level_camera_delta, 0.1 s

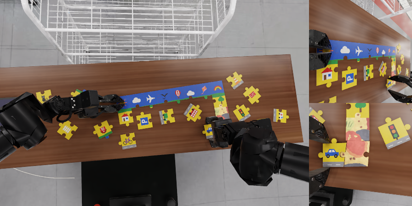R 287 872 4, -1 100 2, 17 2 -99, 52. L -42 870 108, 77 63 13, 17 1 -99, 6. Camera 929, 9 99 12, 100 -9 0

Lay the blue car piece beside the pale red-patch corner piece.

R499502500500500500489 L497507497499500502499
